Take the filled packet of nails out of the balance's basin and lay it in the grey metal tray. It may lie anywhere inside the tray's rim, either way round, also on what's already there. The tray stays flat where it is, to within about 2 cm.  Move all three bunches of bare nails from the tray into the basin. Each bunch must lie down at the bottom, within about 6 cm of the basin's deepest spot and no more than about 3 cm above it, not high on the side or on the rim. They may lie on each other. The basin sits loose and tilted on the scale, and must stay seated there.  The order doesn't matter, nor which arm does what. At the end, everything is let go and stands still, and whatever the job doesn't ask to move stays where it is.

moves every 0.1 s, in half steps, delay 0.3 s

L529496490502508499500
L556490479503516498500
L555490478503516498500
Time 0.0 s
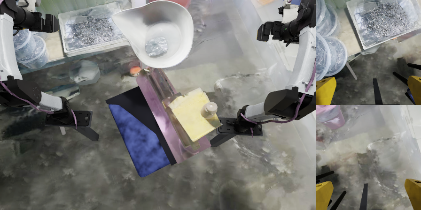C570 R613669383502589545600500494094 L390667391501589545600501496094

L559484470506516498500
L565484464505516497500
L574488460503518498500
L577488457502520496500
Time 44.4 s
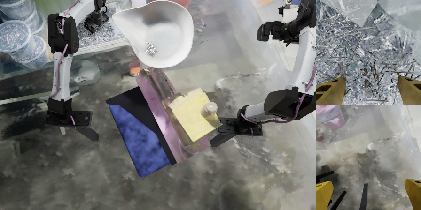C570 R613669383502589545600500494094 L418737449476594523563498578067

L496528483489500502500
L496528483489500502500
L494528484491500501500
L494526484491500501500
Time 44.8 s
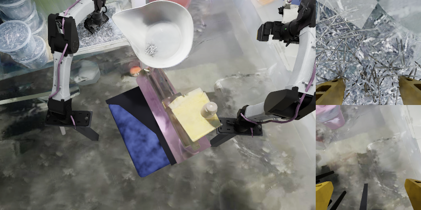C570 R613669383502589545600500494094 L418738449476594523563497577067

L496528483489500502500
L496528483491500501500
L496526483491500501500
L494526484491498501500
L496528483489498502500
L496526483491498501500
L496526483491498501500
L500518486491498501460
L504510488491498501460
L502510489491498501460
L502510489491498501471
L502512484491500501481
L502512484491500501481
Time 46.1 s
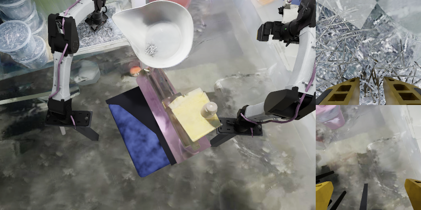C570 R613669383502589545600500494094 L418738450476594523564497577024

L500512486492498503481
L502512484492498503490
L502512484492498503490
L500512486492500503490
L500512486492500503490
L502512484492498503490
L502512484491498501490
L502512484491498501490
L500512486492500503490
L503478479492500503490
L501446473492498503490
L504408456492502503490
L506374445497508502490
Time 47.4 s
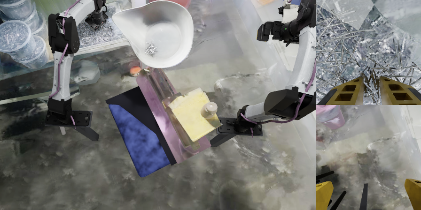C570 R613669383502589545600500494094 L418738450476594523564497577020

L511360416502520503490
L518354391508534504490
L516394409505530504490
L518422430508530504490
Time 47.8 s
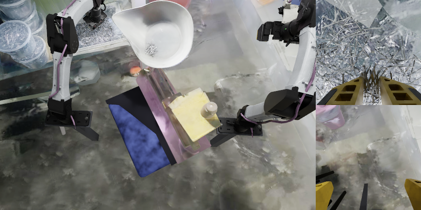C570 R613669383502589545600500494094 L417730446475595520564501577020

L516448441508530504490
L511462420503534508490
L507456439506526506490
L516438448511528502490
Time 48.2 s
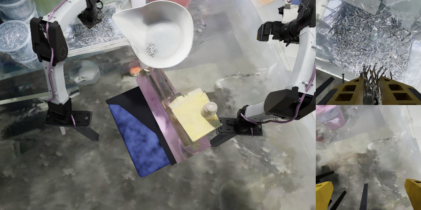C570 R613669383502589545600500494094 L421714432478594527575499566020

L516436446514530503490
L516440427511534505490
L512452439508528504490
L521438431511534505490
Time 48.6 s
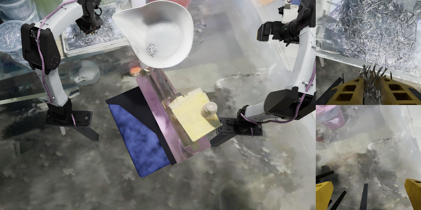C570 R613669383502589545600500494094 L422710421480593530584500555020

L528430413512540504490
L544418393513548505490
L555402388516552506490
L562400398516550506490
